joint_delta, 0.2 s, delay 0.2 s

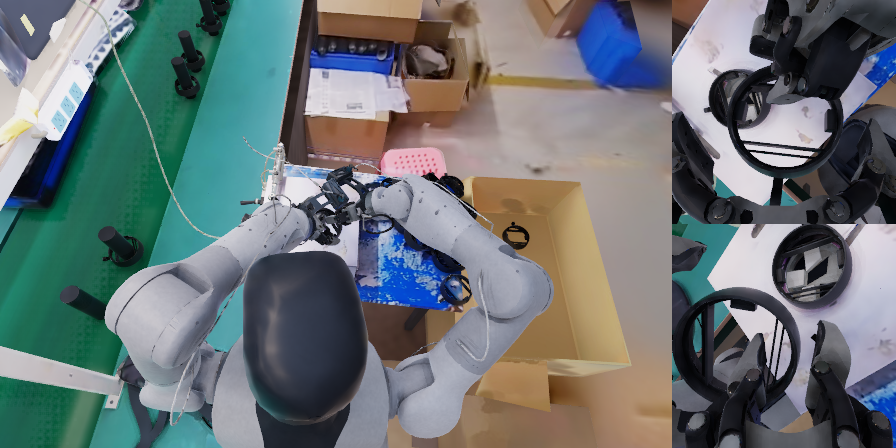R joints -124 68 118 -98 70 -23 37, 440 -26 259, 14 69 -71, 70 -58 -43, 25. L joints 96 97 -117 -118 -72 -14 -9, 409 -6 284, 53 -36 -77, -73 -66 -19, 126. Camera -83 -49 1163, 49 1 -87, 7 -100 3

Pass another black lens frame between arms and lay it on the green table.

R500500500500500500500475 L525501494512506512507500
